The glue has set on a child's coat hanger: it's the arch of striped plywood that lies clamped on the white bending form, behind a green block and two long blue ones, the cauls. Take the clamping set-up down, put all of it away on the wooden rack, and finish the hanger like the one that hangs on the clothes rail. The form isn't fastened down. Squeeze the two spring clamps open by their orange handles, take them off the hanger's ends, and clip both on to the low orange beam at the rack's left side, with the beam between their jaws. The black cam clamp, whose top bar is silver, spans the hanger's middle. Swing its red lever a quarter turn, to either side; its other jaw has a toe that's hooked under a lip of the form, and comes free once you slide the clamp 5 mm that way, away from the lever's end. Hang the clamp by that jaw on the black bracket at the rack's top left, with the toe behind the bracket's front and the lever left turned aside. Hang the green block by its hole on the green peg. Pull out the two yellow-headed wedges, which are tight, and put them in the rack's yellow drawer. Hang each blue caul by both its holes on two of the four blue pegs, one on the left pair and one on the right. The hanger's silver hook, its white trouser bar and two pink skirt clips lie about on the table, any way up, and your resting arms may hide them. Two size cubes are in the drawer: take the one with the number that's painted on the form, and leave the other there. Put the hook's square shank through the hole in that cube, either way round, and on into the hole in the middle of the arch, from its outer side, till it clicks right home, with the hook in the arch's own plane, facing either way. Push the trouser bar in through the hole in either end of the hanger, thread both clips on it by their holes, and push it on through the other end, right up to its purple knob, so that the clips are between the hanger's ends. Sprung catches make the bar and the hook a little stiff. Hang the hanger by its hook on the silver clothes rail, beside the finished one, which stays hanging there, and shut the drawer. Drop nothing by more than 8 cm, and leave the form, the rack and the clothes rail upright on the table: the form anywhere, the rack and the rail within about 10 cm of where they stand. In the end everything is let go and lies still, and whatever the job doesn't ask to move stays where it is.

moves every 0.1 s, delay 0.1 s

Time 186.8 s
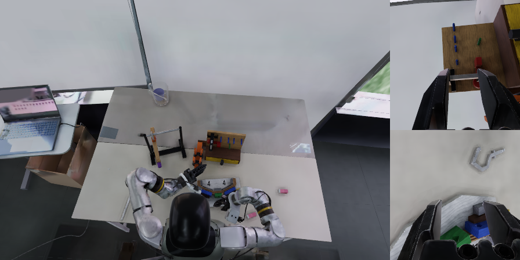C559 R520773312448585494416449518040e569734282 L508746354582501558494600507026e444710325

R500503508517495485500
R500503509518495485500e501498501
R500501510518496485500e502496502
R500501510518497485500
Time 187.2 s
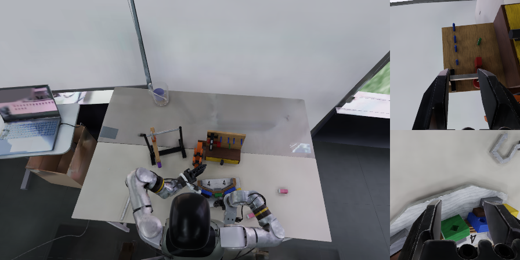C559 R522775315466593509406465504040e568735282 L508746354582501558494600507026e444710325

R499499510518498487500
R500498511519498487500
R500498511518499487500e499502503
R499497510517499488500e499500504
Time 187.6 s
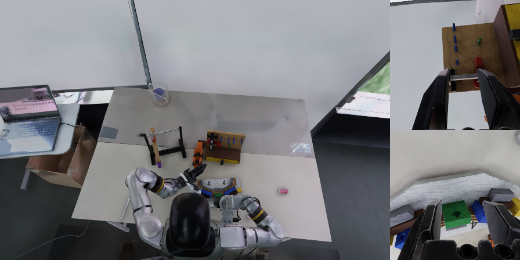C559 R522775319483593531401484495040e568736283 L508746354582501558494600507026e444710325

R499498508513499491500
R498498507512499492500
R499497508514499491500
R499497507513499492500
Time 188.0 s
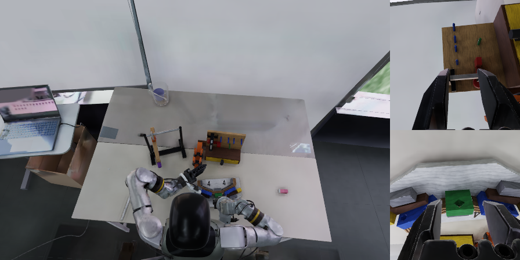C559 R523775322493590544400495493040e567737283 L508746354582501558494600507026e444710325

R498498504508499496500e499500503
R498499501503499499500e501497504
R497499500
R495499499
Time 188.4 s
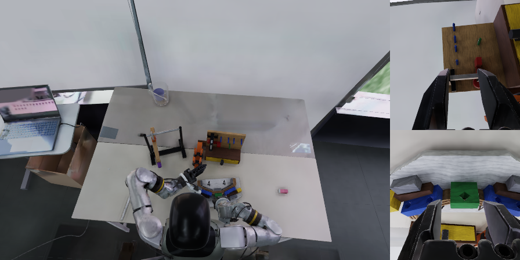C559 R524774323498587550400501493040e567737284 L508746354582501558494600507026e444710325

R496499499
R497499499
R498500500
hold
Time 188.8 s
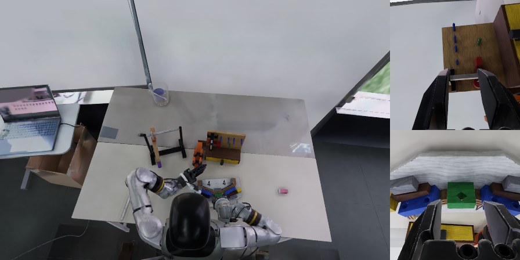C559 R523774323496587549400500492040e567738284 L508746354582501558494600507026e444710325

hold
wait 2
R500508500500501500500
R499514500500502501500
R500518499
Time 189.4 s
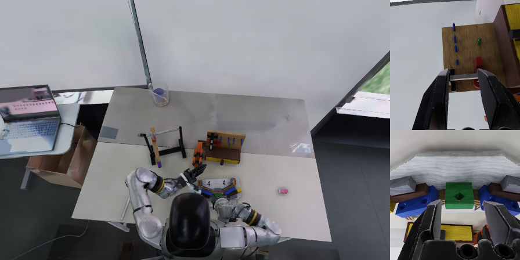C559 R522776323496587550400499493040e566739283 L508746354582501558494600507026e444710325

R501512504
R501506507
R500503508500501499500
R500502507
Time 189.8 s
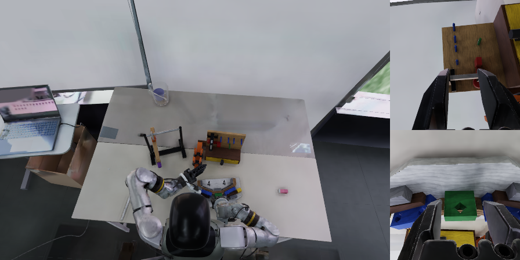C559 R522779325496586550400499494040e565740283 L508746354582501558494600507026e444710325

R500502507e501495509
R501501507e502494510
R500502504
R500502501
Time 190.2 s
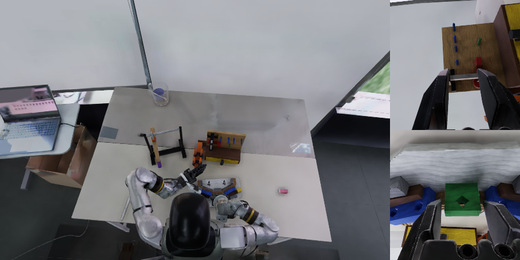C559 R522779328497586551400500495040e565739286 L508746354582501558494600507026e444710325

hold
hold
hold
hold
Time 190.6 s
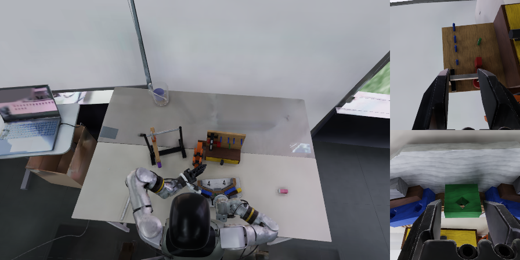C559 R522780328497586550400500495040e565739286 L508746354582501558494600507026e444710325

R500500500500500500461
R500500500500500500461
R500500500500500500468
R500500500500500500468
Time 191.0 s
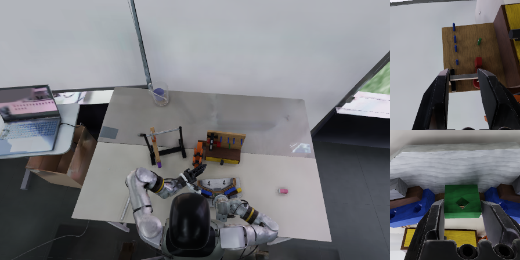C559 R522780328497586550400500495034e565739287 L508746354582501558494600507026e444710325

R500500500500500500468
R500489500
R500478500
R502471505
R503471511
R507480522499503501490e505476520
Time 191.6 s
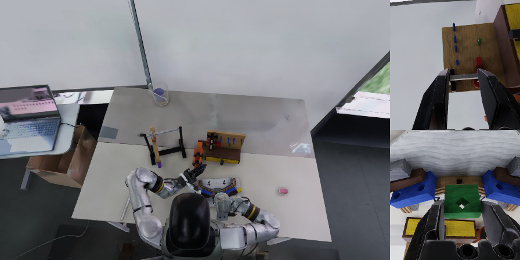C559 R523771330497586551400500494034e566735291 L508746354582501558494600507026e444710325

R509489531499505501490e502477521
R512495535498506500490
R511498536498506500490
R514497537498506499490
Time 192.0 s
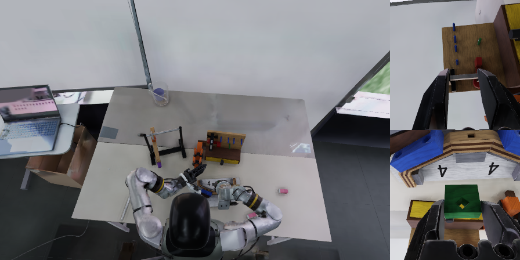C559 R526767343500586551400500499034e566728298 L508746354582501558494600507026e444710325

R513496538499505500490
R514495538499505500490
R513495539499505500490e490487520
R514494540499506499490e487486521
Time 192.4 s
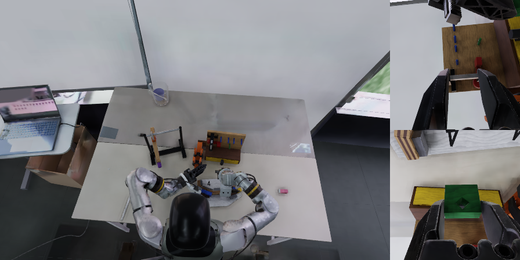C559 R530765356502586550400500504034e563725305 L508746354582501558494600507026e444710325

R515495538500506499490
R514496532500505499490
R513495527500504499490
R510494523501503499490
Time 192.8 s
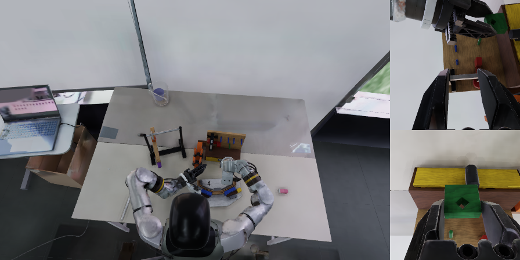C559 R533764367505587549400500509034e559722311 L508746354582501558494600507026e444710325

R508495519501503499490
R507495515
R504495513
R503495512
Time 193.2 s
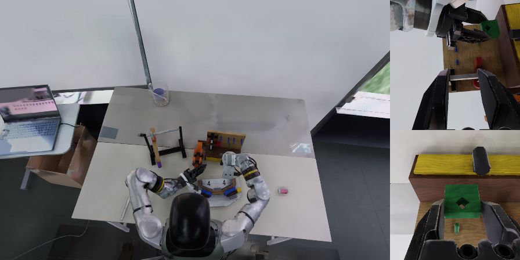C559 R536764372506587548401501511034e556720314 L508746354582501558494600507026e444710325

R502495512
R503495512
R503495512
R503494511
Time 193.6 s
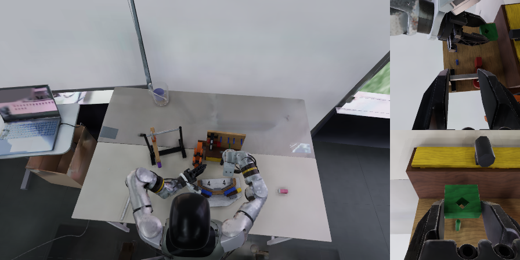C559 R536764375506587549401501511034e554719316 L508746354582501558494600507026e444710325

R502495507
R502495505
R500494504
R500494504
